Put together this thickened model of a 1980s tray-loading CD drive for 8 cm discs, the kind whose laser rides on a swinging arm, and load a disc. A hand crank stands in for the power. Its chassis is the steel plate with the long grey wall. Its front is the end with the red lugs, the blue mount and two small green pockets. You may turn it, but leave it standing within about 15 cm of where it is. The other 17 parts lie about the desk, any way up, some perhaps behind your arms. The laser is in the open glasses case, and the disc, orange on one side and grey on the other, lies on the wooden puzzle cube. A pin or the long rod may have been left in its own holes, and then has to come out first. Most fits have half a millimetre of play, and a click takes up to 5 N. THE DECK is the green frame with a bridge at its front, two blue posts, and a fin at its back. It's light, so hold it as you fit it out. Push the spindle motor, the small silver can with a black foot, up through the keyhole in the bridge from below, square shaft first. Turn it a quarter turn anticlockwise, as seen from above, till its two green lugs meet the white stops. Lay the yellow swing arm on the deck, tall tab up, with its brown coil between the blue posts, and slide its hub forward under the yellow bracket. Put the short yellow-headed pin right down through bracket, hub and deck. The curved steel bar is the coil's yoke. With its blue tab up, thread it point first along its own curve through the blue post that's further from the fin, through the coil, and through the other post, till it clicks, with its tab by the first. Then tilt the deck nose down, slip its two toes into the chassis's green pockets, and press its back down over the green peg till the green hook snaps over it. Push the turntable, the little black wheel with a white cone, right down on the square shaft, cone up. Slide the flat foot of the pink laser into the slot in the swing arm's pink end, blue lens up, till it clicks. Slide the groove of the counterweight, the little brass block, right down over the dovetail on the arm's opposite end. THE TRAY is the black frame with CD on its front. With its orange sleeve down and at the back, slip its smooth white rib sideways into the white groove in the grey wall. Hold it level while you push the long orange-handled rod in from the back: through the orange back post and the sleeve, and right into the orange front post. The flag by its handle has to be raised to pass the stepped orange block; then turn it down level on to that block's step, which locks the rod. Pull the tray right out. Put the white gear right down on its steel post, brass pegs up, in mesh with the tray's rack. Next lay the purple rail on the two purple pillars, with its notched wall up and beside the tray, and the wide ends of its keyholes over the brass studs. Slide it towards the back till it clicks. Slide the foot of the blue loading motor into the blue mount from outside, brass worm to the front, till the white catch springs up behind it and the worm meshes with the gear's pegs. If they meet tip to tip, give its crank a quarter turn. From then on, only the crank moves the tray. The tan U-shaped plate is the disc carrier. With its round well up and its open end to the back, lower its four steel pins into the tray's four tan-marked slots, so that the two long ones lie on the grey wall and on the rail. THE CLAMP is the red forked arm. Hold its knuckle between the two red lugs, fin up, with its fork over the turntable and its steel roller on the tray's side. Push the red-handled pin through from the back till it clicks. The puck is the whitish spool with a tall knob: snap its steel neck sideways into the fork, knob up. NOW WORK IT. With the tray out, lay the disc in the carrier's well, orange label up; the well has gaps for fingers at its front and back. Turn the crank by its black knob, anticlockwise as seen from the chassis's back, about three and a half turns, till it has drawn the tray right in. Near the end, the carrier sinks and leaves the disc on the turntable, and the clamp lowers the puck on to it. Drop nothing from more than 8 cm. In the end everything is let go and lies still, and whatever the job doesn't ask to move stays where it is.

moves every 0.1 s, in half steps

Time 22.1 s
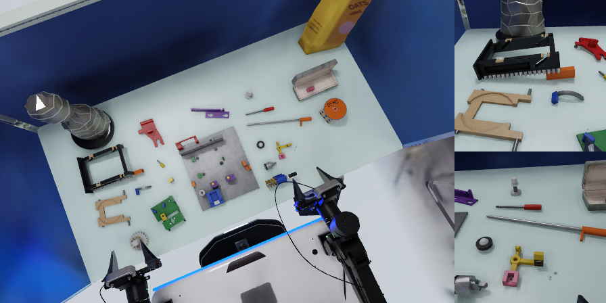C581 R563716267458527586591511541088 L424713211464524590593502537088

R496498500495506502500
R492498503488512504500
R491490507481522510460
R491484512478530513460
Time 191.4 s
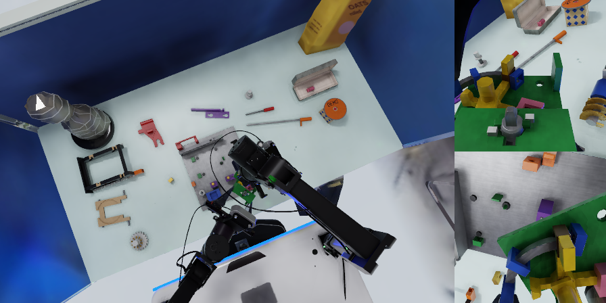C581 R508700269470595508543521412008 L512705251546532583579528445068

R508502501493522502493
R508502501493524502493
R508502501493524502493
R506502500495516502493
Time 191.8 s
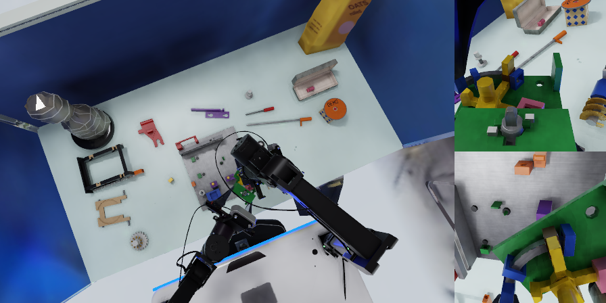C581 R510700269470595508531518406008 L512705251546532583579528445068

R503500499497506501493
hold
hold
R503500499497508501493
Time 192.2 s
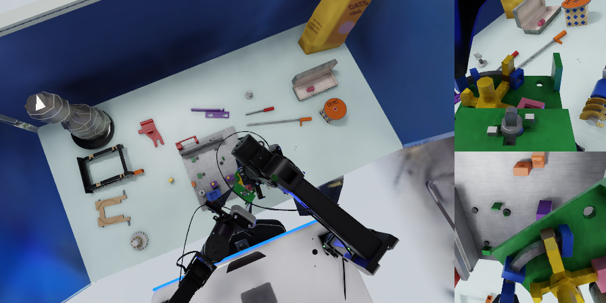C581 R510700270470595509529517406008 L512705251546532583579528445068

R504500500496514500493
R504500500495518502493
R504500500495520502493
R504500501492522503493
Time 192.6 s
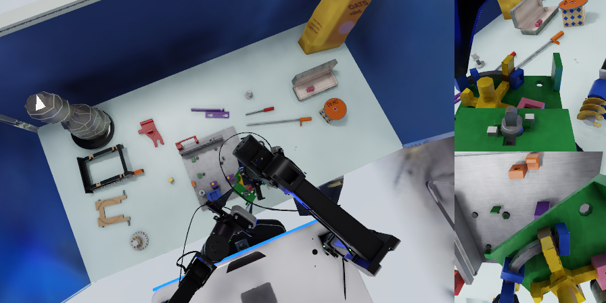C581 R511700269471595509522516404008 L512705251547532582578528444068

R503500503492524503493
R504500501495516502493
R503502499497508501493
hold
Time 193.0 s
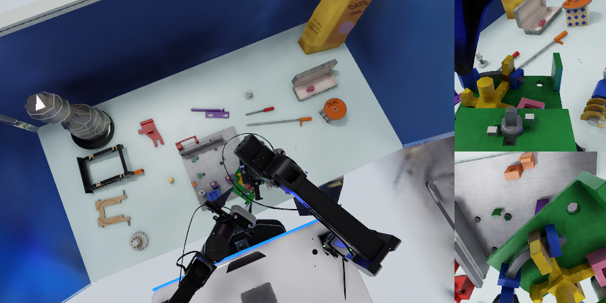C581 R511700270470595509513513402008 L512705251546531583579528445068

hold
R503502499498506499493
R504502500497510501493
R506504500496514500493
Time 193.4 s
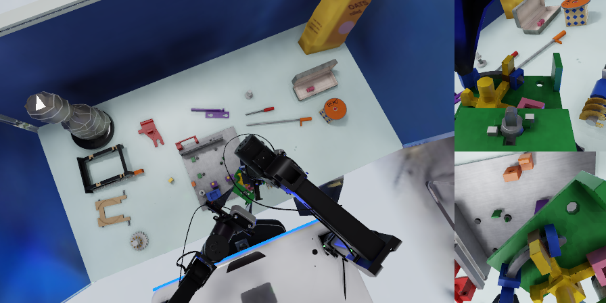C581 R512700270470595509511513401008 L512705251547532582579528445068

R504502501495518502493
R504502501495520502493
R506502502495522502493
R503500503495516502493 L497498501
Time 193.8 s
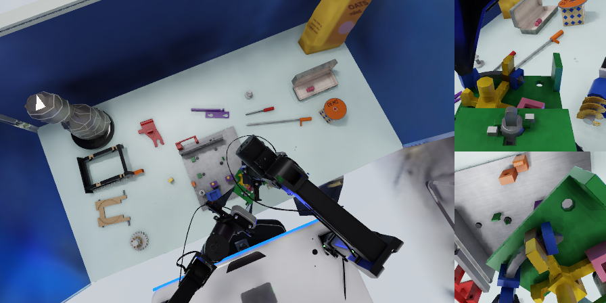C581 R512700270470595509504511401008 L513705251548532582578528444068

R503500503496512500493 L497498503
R503500503497510501493 L497498503
R501502503498508499492 L497498503
R501502503498508499492 L497498503
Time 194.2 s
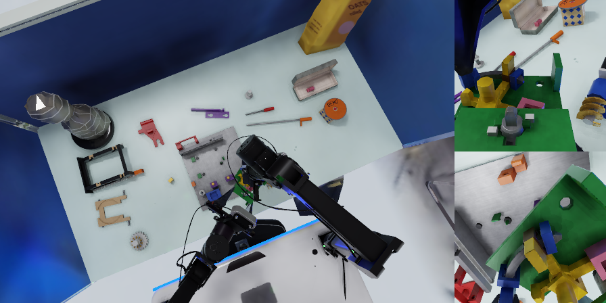C581 R512700270470595509502510401008 L513705251548532582578528444068

R501502503498508499492 L495498502
L497498503
hold
hold
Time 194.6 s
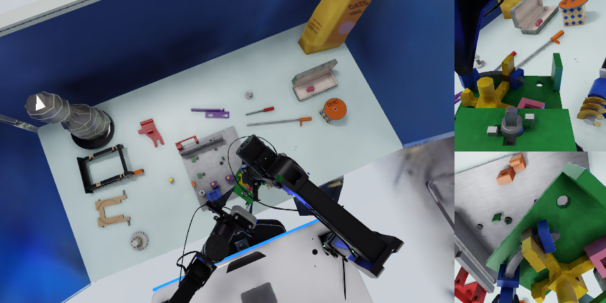C581 R512700270470595509500510400008 L512705251547532582578528444068

hold
hold
hold
hold
hold
hold
hold
R504500501
R504500501
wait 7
R499500502503492499492
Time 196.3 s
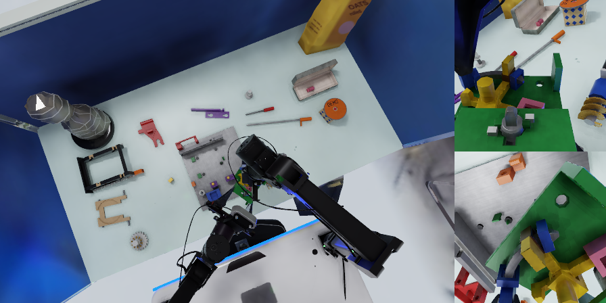C581 R512700270470595509499509400009 L512705251547532582578528445069

R497500501505484498492
R496500500508478497492
R494500498508474497492
R494500498505480498492
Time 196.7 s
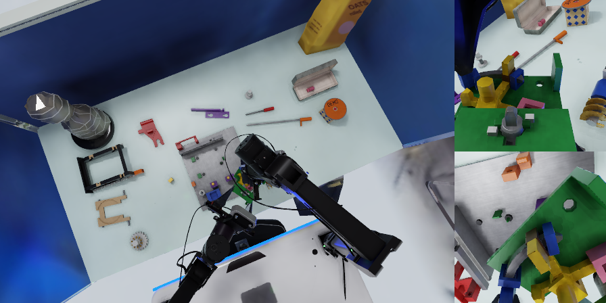C581 R511700270470595509508512401008 L512705251546532583579528445069

R496500499503488499492
R497500497503494499492
hold
hold
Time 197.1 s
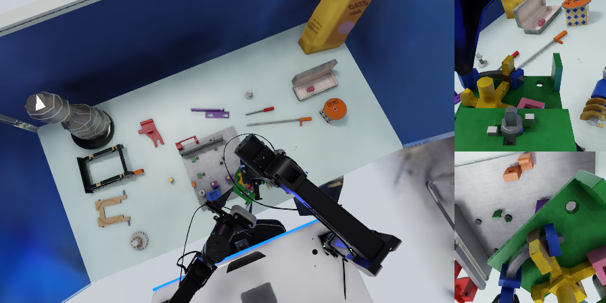C581 R511700270470595509510513401008 L512705251546532583579528445069

hold
hold
hold
hold
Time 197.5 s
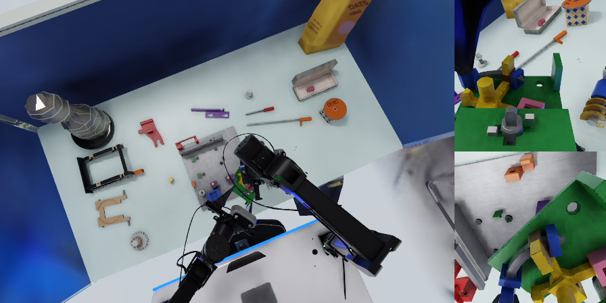C581 R511700270471595510512513402008 L512705251546532583579528445069

L503500497
hold
R498500499499498502514
R498500499499498502505
R496498499
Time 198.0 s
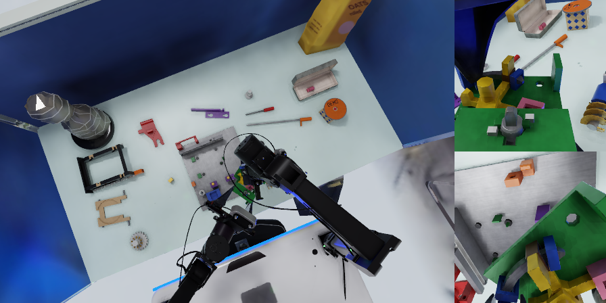C581 R512701270472595510512514402015 L512704251547530583579528446069

R493494497 L500508496
R493496497 L499510497
R493496497 L499508497
R493496497 L501508496
R497488497 L501508496
R501480496499500502500 L499508497
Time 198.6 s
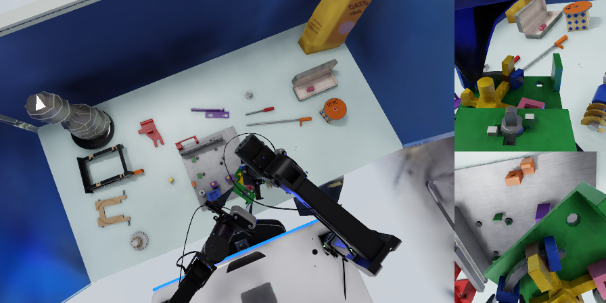C581 R512700270471595510512514402015 L512703251547529583579528446069

R508464495 L499510497
R516450493500502500500 L499516497495502502490
R517444489 L498524495492500505490
R516442487 L491534495488498508490
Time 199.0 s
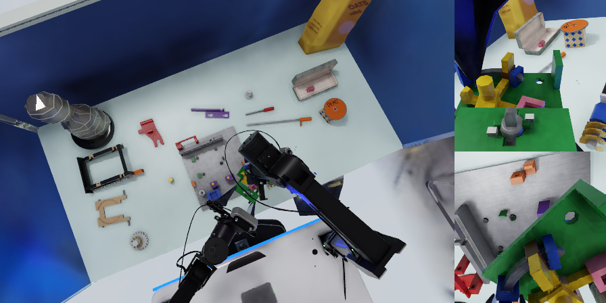C581 R514692270472595510511514402014 L514700251549526583578528445069

R509460488 L490542494488496508490
R507484494 L492522499494498504490
R507504498 L505470508509500493490
R500500500500500500500 L510462508510502491490
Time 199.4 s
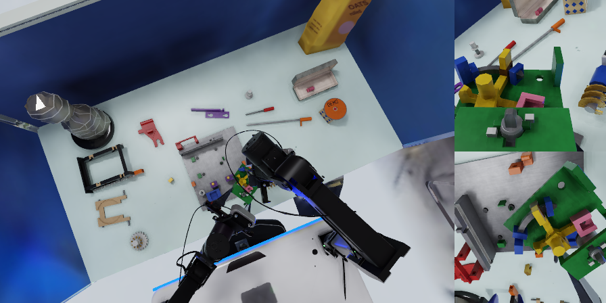C581 R515688269470595510511514402013 L511707250546535582578528444069

L507474505507502494490
L504488501
L502496501
hold
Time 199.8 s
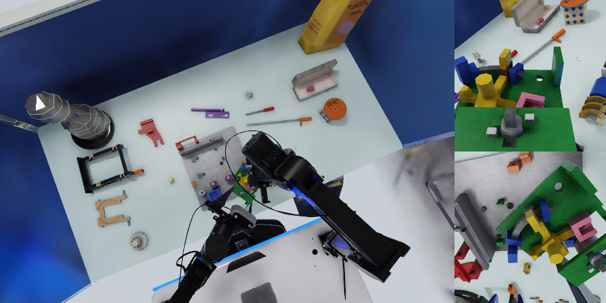C581 R514688268469595509512513402013 L512705251547532582578528444069

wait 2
L490488509498508499490
L479478520497516501490
L465470529493526506490
L460470532488534508490
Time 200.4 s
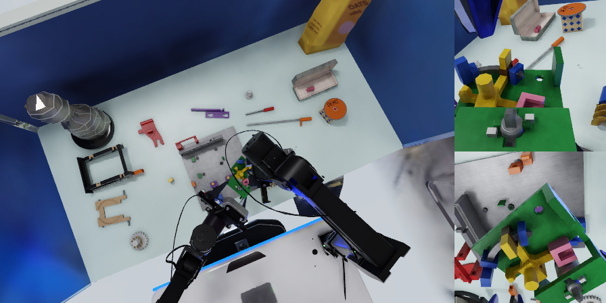C581 R515688269470595510511514402013 L507699256555533577573526437069

L473482520489528506490
L475484516489530506490
L472482521486536508490
L473488520489528506490
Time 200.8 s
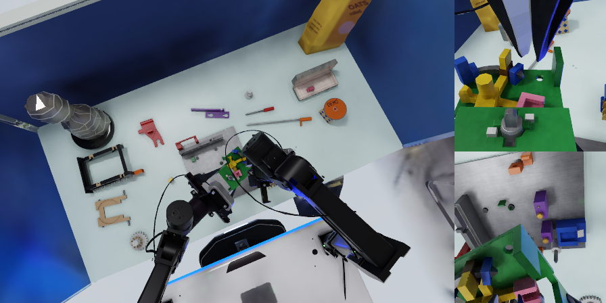C581 R515688269470595510511514402013 L500692263566537565561525425069

L479494511489528506490
L484496507487530506490
L482494508490524505490
R504500500500494504507 L493504497493514502490
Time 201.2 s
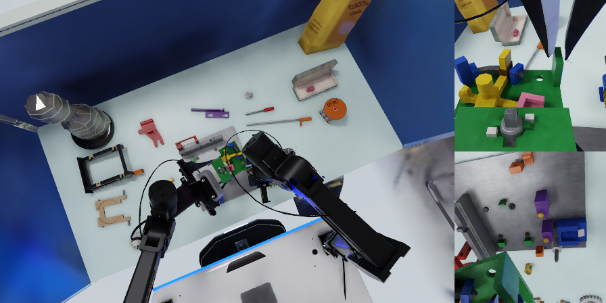C581 R514688269470595510511514402012 L496689267572542556551524417069

R509498499499488508507 L504510491494510500490
R511494500497476518500 L505510491494506500490
R510490497497468525500 L505510491494506500490
R510490497498464527500 L505510493496504500490
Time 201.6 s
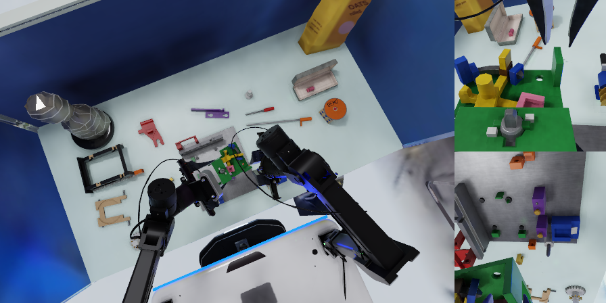C581 R518687269460591504523514404019 L496689266573543553548523416069

R508488497500464528500 L505510493
R503492497501476520500 L502508494
R502492494500478517500 L502506494
R504490495499476519500 L501504496
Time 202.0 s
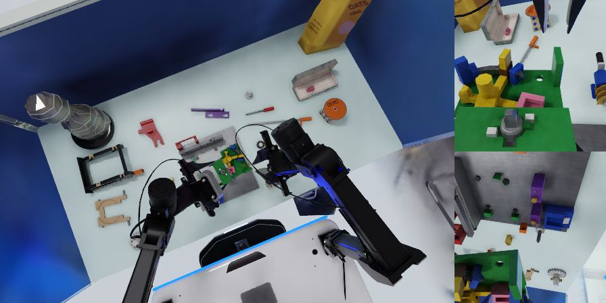C581 R519686269450587498534517407019 L496690266574543552547522415069

R506492496499476519500
R507492492499476519500
R505490491498474521500
R503492493499482514500
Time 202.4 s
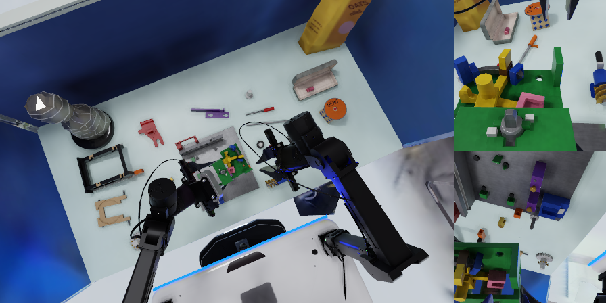C581 R522685269442581491543521413019 L496690266574543552547522415069

R498496493497490507500
R496498494496494505500
R496498494
R495498496
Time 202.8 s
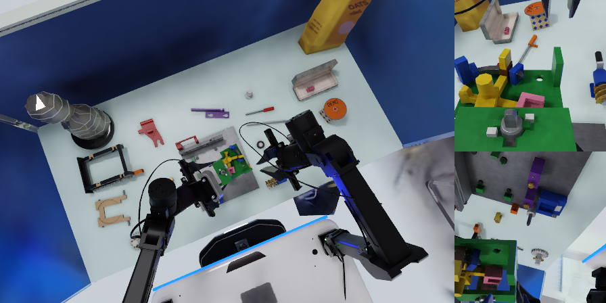C581 R522685269440579488547522414019 L496690266574543552547522415069

R495498496
R496498499
hold
hold
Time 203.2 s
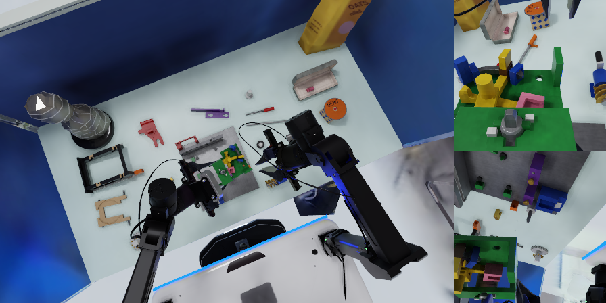C581 R521684269439578487547522414019 L496690266574543552547522415069

hold
hold
R493508497
R484516496
R476524495
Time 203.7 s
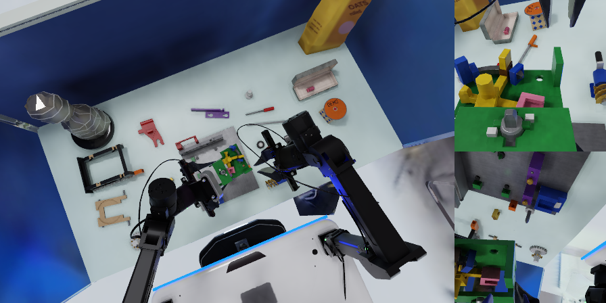C581 R520686268439578486548521415019 L496690266574543552547522415069

R475526497
R481520499499502502500
R486516503
R487514501
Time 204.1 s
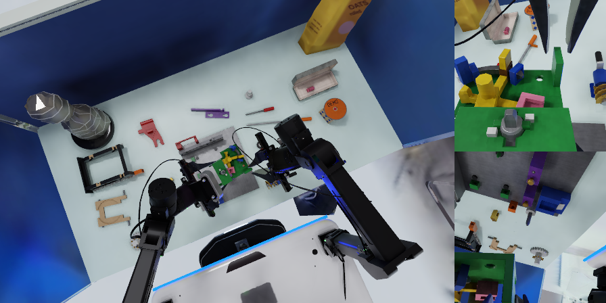C581 R517690268439578485547521414019 L496690266574543552547522415069

R487514499
R489512500
R489512500
R489514500
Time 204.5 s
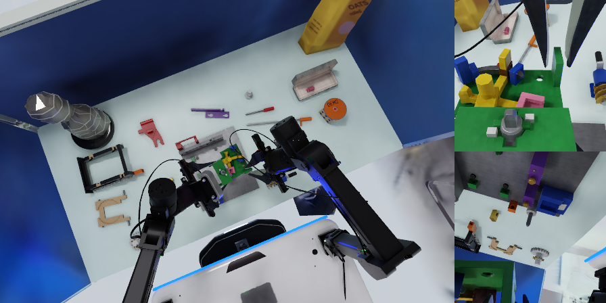C581 R515692267438577485547521415019 L496690266574543552547522415069

R491514501
R495510502
R499506504
R501506503503502499481
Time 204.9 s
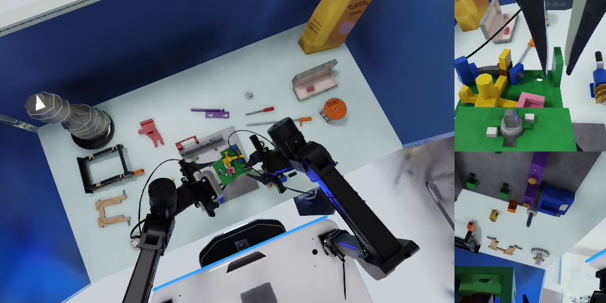C581 R513693267438577485547521415013 L496690266574543552547522415069

R501506503503502499481
R501502503501502498492
R501500503503502497495
R501500503503502499495
